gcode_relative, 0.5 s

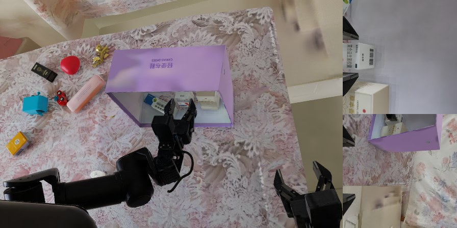R 252 -270 170, 85 23 -47, 26 -96 0, 69. L 448 28 62, 95 -3 -31, -3 -100 0, 50. Camera 155 -198 890, 29 28 -91, 8 -96 -27

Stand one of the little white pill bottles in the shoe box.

T1 G91 G1 X0.0 Y0.0 Z0.0 A0.0 B0.0 C0.0 S69.6
T2 G91 G1 X-27.6 Y1.2 Z5.8 A0.0 B0.0 C0.0 S50.0
